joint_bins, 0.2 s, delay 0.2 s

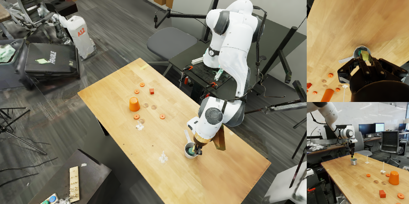R joints 41 52 -9 -82 9 133 76, 602 398 104, 0 0 -100, 74 67 0, 28. Camera 1015 536 1042, -37 -45 -81, -78 62 0

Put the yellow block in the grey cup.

128 130 128 130 128 129 128 0
